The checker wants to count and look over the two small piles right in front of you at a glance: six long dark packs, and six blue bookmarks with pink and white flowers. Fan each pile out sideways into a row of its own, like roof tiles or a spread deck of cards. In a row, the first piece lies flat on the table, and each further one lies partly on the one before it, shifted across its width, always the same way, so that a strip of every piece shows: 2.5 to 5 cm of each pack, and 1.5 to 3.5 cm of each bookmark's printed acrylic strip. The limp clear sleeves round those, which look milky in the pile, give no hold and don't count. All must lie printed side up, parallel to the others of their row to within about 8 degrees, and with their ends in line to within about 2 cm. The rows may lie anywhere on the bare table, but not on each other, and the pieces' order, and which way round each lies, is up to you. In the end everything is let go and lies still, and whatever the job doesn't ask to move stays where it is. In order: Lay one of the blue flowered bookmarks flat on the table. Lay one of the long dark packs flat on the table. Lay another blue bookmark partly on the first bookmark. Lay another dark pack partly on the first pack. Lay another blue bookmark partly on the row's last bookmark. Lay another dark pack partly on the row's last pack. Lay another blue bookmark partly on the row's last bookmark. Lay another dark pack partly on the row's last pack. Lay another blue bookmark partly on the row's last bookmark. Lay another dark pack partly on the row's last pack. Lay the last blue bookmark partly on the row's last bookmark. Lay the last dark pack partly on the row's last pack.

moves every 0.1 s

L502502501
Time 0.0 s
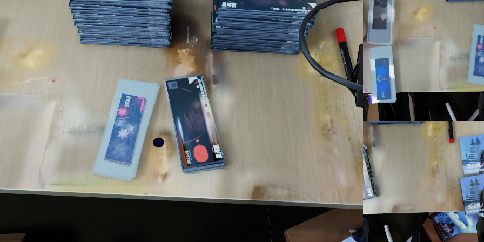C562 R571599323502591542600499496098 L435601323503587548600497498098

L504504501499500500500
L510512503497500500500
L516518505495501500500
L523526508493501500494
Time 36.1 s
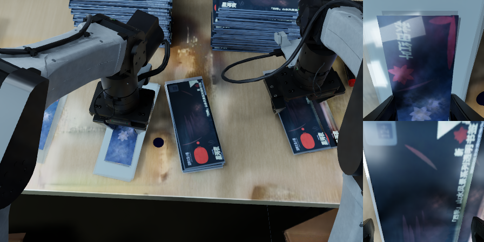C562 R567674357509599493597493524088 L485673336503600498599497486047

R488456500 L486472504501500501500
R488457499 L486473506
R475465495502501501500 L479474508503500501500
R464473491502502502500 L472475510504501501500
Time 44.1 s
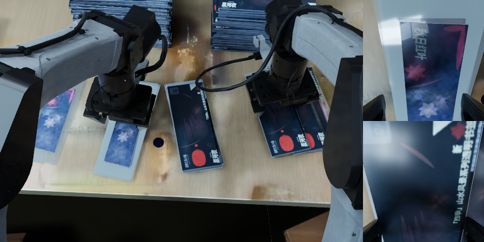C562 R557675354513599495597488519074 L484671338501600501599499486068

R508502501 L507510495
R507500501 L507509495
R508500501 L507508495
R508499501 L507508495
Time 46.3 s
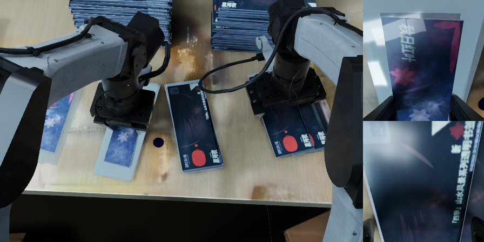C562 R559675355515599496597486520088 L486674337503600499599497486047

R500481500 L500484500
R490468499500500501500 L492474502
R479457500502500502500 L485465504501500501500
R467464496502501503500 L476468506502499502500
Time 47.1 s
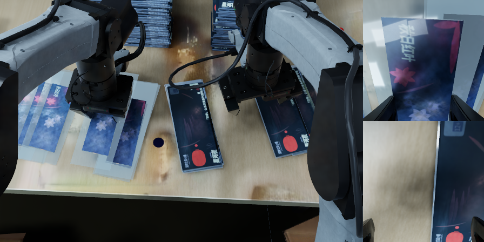C562 R544668351513599493597489524089 L475667339500600498599499489047

R461489495502504506507 L468490505502502505500
R454490494502504507500 L462491506502501505500
R461490495502503506500 L468492504502501505500
R461490496502503506500 L471494502502501505500
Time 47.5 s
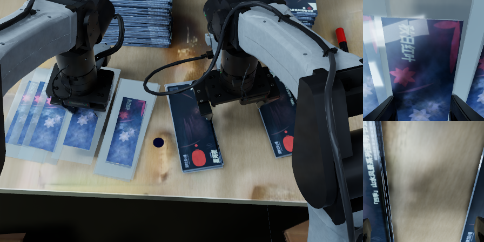C562 R533667348510599493597492523094 L466667341498600499600502491047

R460491496501504506500 L474495502502502505500
R457492496501504507500 L474495503502502505500
R458498495500503507500 L474498505503501504500
R465505494499503506500 L477501506503501504500
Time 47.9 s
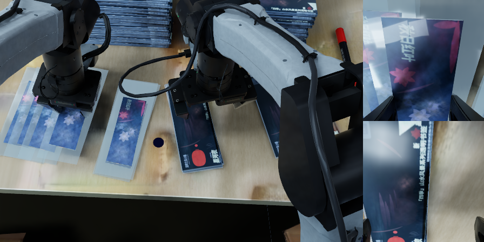C562 R521666347506600494597496523094 L460668342495600498599505491047

R478506497499503504500 L484501504503502503500
R484511501500503503500 L488502504503502503500
R487513503501503503500 L491505504503502502500
R488514502501502503500 L491505503502501502500
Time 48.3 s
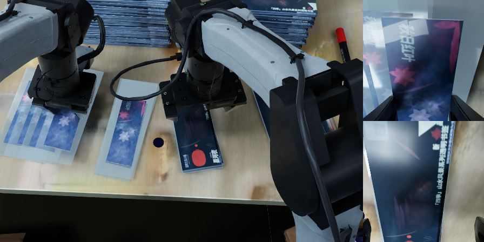C562 R518668347504600494598497521094 L458670342494600499599506490047

R490516500 L492505504
R492515499 L492506503
R493515500 L493508502
R493512500 L493507500
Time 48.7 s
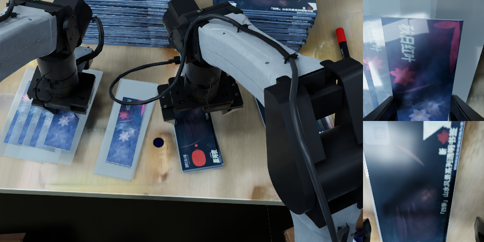C562 R517671347504600494598497520094 L458671343494600501599506490047

R494511499 L494507501
R494511499 L493508501
R494512498 L493509500
R494512498 L493511499
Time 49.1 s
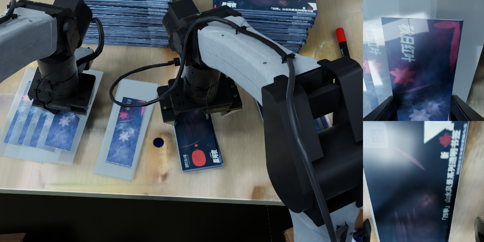C562 R517672347504600495598498520094 L458672343494600501599506490047

R494510498 L493509499
R494508498 L494507500
R494507498 L494505500
R494506498 L494505500
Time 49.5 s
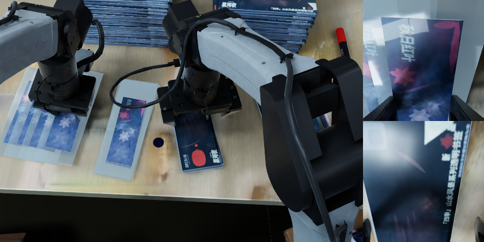C562 R517673347503600495598498520094 L458673343494600501599506490047

R495506497 L493505500
R495506497 L493505500
R495505497 L494504499
R497504499 L496502499
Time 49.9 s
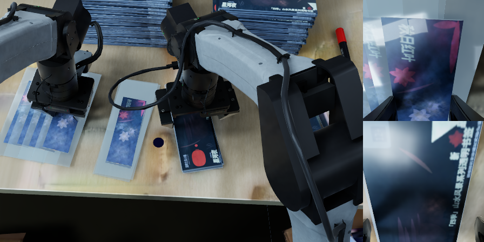C562 R516674347503600494598499520094 L456674343493600501599507490047

R498501500
hold
hold
hold
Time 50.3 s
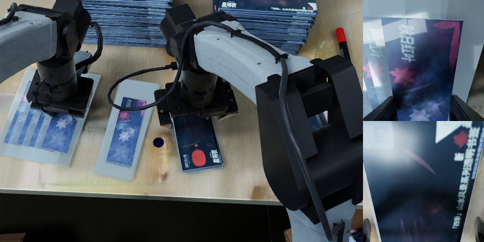C562 R516675347502600494598499520094 L456674343492600501599508489047

R501499500500500500475 L500500500500500500515
R501499500500500500475 L500500500500500500515
R501499500500500500486 L500500500500500500510
R501499500500500500495
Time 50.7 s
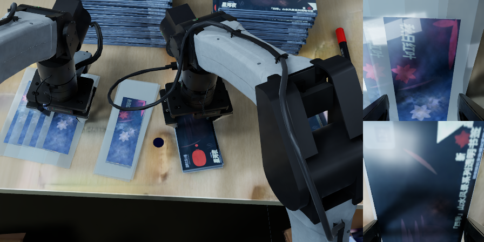C562 R515675346502600494598499520075 L456674343492600501599508489061

R501499500500500500495
R501499500500500500495
R501500500500500500505
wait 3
R500491500 L500491500
R500482500 L500483500
R510470502500499499500 L510472498500500499500
R520458506501499498500 L520461498501501497500
R532463510503499497500 L534465496502501496505
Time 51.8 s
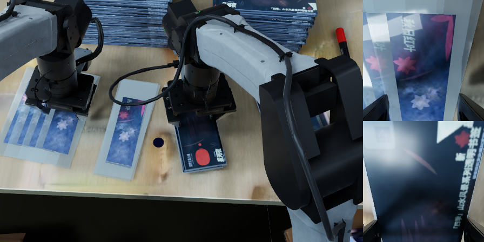C562 R518671346503600491598499520075 L457670343492600499599508488062

R543470513504498496500 L545473492502502494505
R548478513504497495500 L550482489501501493500
R536484509504496495500 L538486492500499494500
R535487508504495494500 L536487494501498493500
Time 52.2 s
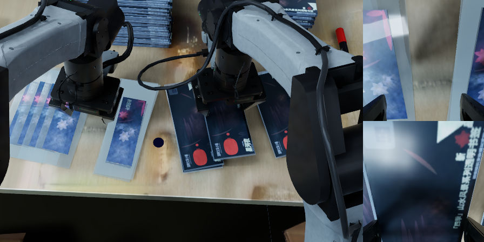C562 R530668349506599491598496518075 L468668340494600499599506484066

R537488508504495494500 L538488495501498493500
R544487511505495494500 L543491494501499493500
R536486511505496495500 L537491496501500493500
R534489512506496495500 L532498496500499494505
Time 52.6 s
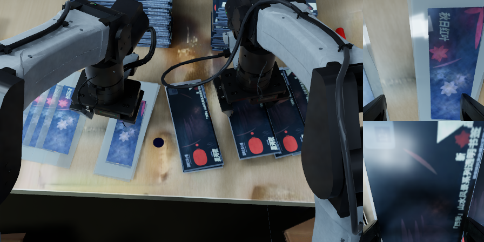C562 R541669350510599491598492520075 L478667338498600500598502483066

R529491512506495495500 L526505497500498494505
R525493511506495495500 L523507499500498495500
R520497510505496496500 L520511499500499496500
R515501509505497497500 L515513498500499496500
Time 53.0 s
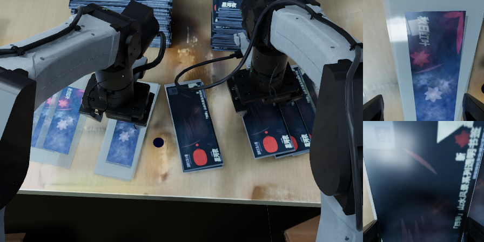C562 R548671352514599492597488522075 L483669337500600500599500484071

R510503507505498498500 L511514498500499497500
R508504507504498498500 L509513498499499497500
R507500507504498498500 L510509499
R506500508504499498500 L509506499
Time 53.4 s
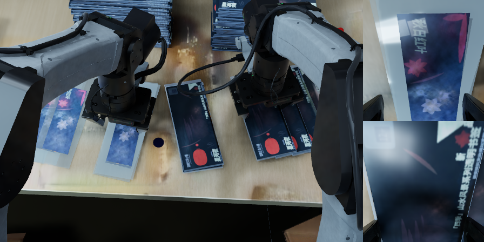C562 R549673352514599494597488523075 L483672337501600500599499484071

R506503506503499498500 L509504498
R506505505502499498500 L508504497
R506503505 L508504497
R506504504 L508505496
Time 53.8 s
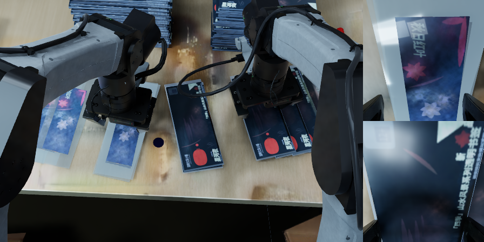C562 R549674353514599495597488523074 L484673338501600500599499484071

R506506503 L508506496
R506505502 L507505496
R505504503 L507504496
R505502503 L508502496
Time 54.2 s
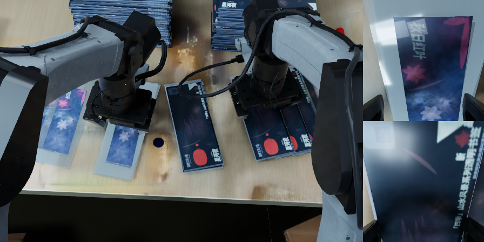C562 R549675353514599496597488523074 L483674338501600500599499484071

R505502503 L508502496
R505502503 L508502496
R505502503 L507502496
R505501502 L506501496
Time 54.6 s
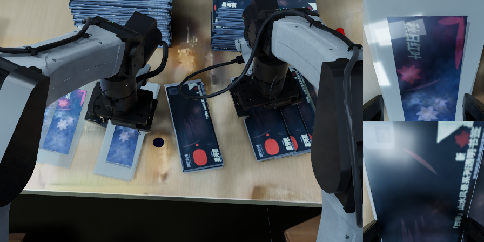C562 R550676353515599496596487523074 L485674337502600500599498484071

R504500502 L504501497
R502499502 L502500499
R501499502
hold
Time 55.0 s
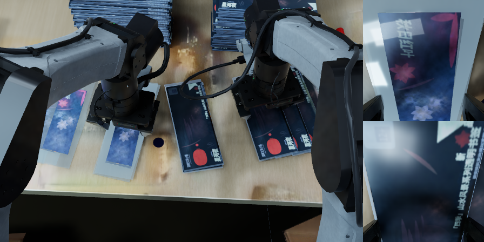C562 R551676353516599496596486524074 L485675337503600499599497485071

hold
R499499501501500501515 L500500500501500501471
R499499501501500501515 L500500500501500501471
R499499501501500501510 L500500501501500501485
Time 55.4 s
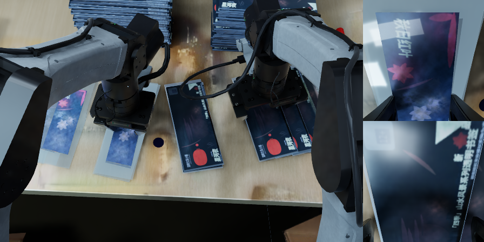C562 R551676354516599496596486524088 L486675337503600499599497485047

L499500501500500500495
L499500500500500500495
L499499500500500500495
L499500501500500500505
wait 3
R500491499 L500492500
R500482499 L500485500
R492468498 L494476501500500501500
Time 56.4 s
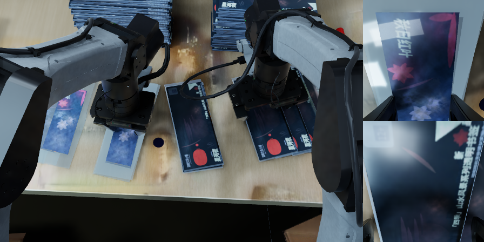C562 R551675353516599495596486524088 L485674336503600498599497485047

R484455498500501501500 L487467503501500502500
R469459497501501503500 L481466506502500502500
R458471492501502505500 L474468508503500503500
R450485485499503506500 L469470509504500504500
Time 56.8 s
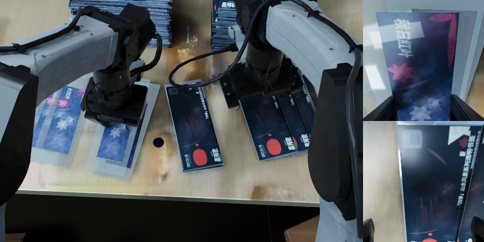C562 R543667353514599496596488525088 L481670337501600497599499486047

R464492487498504505500 L477475507504501503500
R465493490499505505507 L476480507504502503500
R463493491500505505507 L473483508504502504500
R456493491500505506500 L467486509504501505500
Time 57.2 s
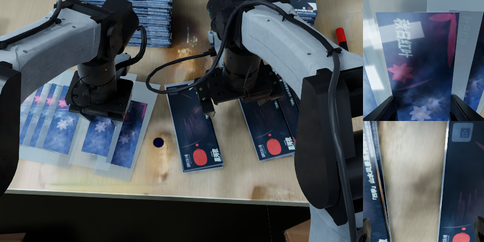C562 R533667349510599494597492523094 L474668339498600498599502486047

R463493493500504505500 L473487507504501504500
R463495494500505506500 L474489505504502505500
R465498495499506506500 L475491504504502505500
R471499496499505504500 L479491505504502504500
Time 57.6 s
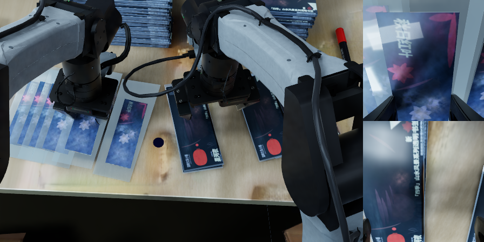C562 R523666347504600494598497521094 L467669339494600497599506486047

R474504497499504503500 L482494507504501503500
R479512496499503502500 L486496507505501501500
R485519498499503501500 L489500506504501501500
R488521499 L491501505504501501500
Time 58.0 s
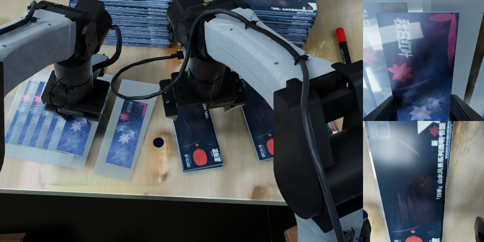C562 R518667347502600495598499520094 L463671339493600498599507485047

R491522498 L493499507504501501500
R493520498 L495500506504501501500
R494517498 L495501505503501501500
R494516498 L495501504
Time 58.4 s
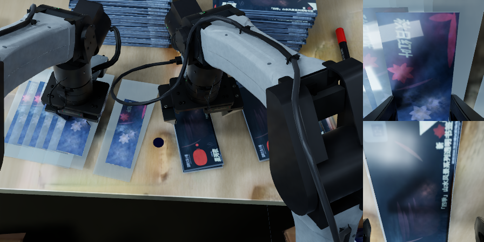C562 R517671347502600495598499519094 L463672340493600499599507485047

R494515498 L495501504
R494515497 L495502504
R495514497 L494503503
R495514496 L494504502
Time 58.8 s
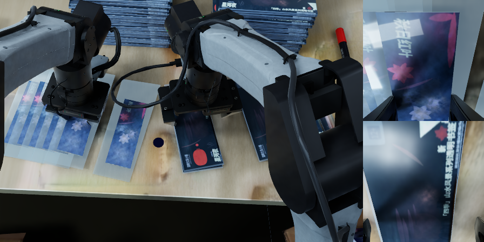C562 R517673347502600495598499519094 L463673341493600501599507484047

R495512496 L494503502
R495510496 L495502502
R495509496 L495501502
R495508496 L495500502
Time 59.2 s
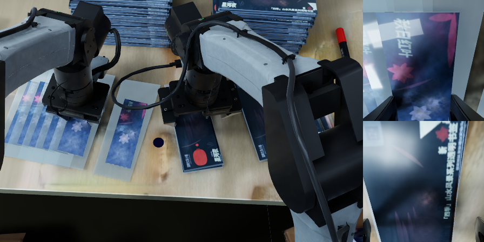C562 R517674347502600496598499519094 L463674341494600501599506484047

R495508496 L494500502
R495508496 L494500501
R496507496 L495500501
R497504498 L497500501
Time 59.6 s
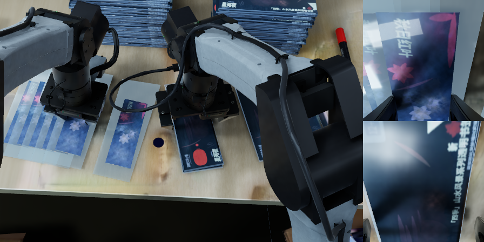C562 R516676346502600494598499519094 L462674341493600501599507485047

hold
hold
hold
hold
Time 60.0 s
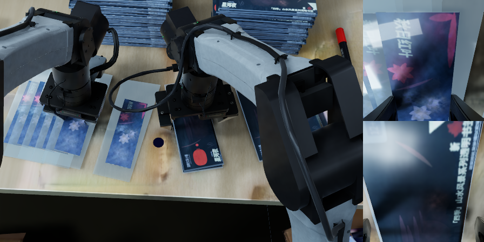C562 R516676346502600494598499518094 L462674341492600501598508484047

R500500500500500500475 L500500500500499499515
R500500500500499500475 L500500500500499500515
R500500500500499500486 L500500500500500500510
R500500500500500500495
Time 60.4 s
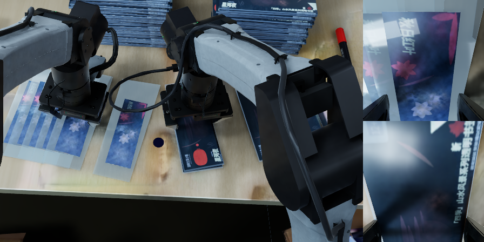C562 R516676346502600494598499518074 L462674341492600501598508485061

R500500500500500500495
R500500500500500500495
R500500500500500500505
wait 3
R500492500 L501492500
R500484500 L501483500
R505470501 L511475498500500498500
R510456503 L522467498501499497500
R524460507501500498500 L533470496501499495506
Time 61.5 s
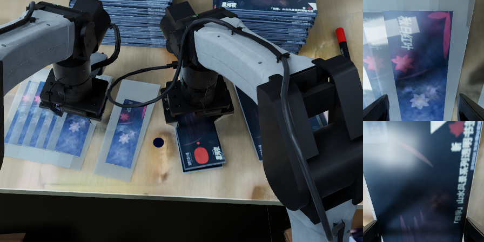C562 R516672346503600492598499518074 L464670341492600500598508484063

R537467508503499495500 L542474493501499493506
R545474507503499494500 L541479491500498493500
R549479509504499493500 L539485492500497492500
R550483508504498492500 L537489493501496492500
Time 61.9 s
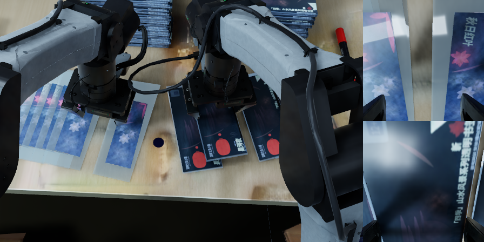C562 R526669348506599492599496517074 L474668339495600499598505483067

R547485506504497492500 L534494494500497493500
R541490506504497493500 L530501496500497493505
R534493507505497494500 L525506498501497494505
R525493508506497495500 L519508501501497495500
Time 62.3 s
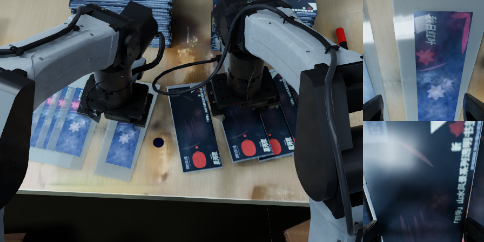C562 R538671349512599490598490517074 L482668337499600499599501484071

R517495508506498497500 L514510500500498496500
R512496508506498498500 L510512499499498497500
R509498507505498499500 L507512497499499497500
R509498506505499499500 L507510497
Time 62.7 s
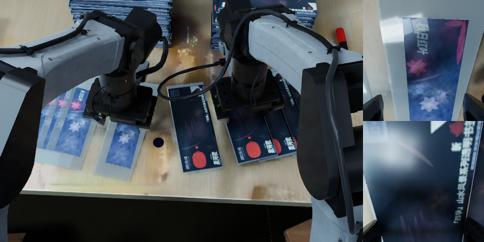C562 R541674349513599492598488519074 L484672337501600500599499485071

R509497506504499498500 L507507498
R508498506504500498500 L507506499
R508498506504500498500 L507507498
R508499504503500498500 L506506497
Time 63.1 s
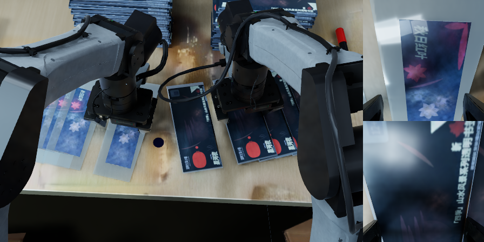C562 R541675350513599494597488519074 L484674337501600500599499485071

R508499503 L506506497
R508500503 L506505497
R508499502 L506504497
R508499501 L506503496
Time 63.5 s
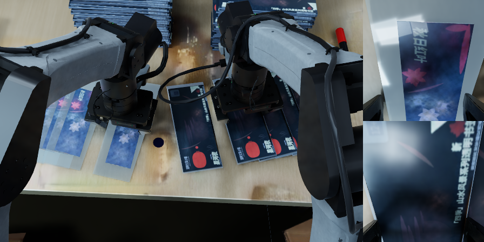C562 R541676351513599495597488519074 L484675338501600501599499485071

R508498501 L506502496
R508498500 L505502496
R508498500 L505501496
R508498500 L504501497
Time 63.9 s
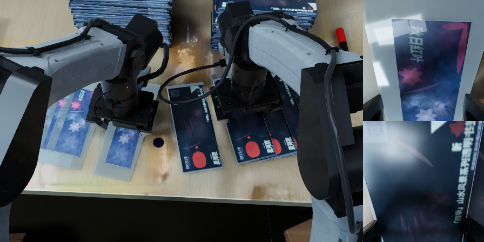C562 R541676351514599495597487519074 L485675337502600500599498486071

R507497500 L503500498
R506497500
R505497499
R503497499
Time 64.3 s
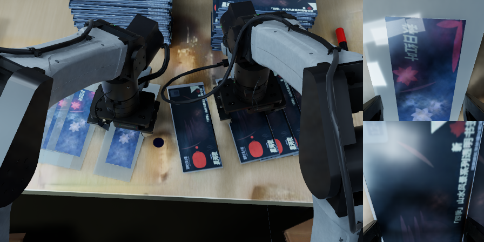C562 R542676351515599496597486519074 L486675337503600499599497486071

R501498499
R500498499
R500498499
R500498499
R500498499
R499498500
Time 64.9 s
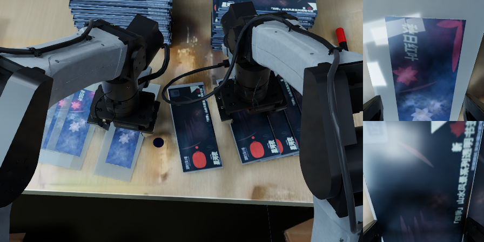C562 R543676351516599495597486519074 L486675337503600499599497486071

R499498500
R499498500
R499498500
R499498500
R499498500
R499498501
R499498501
R499499502
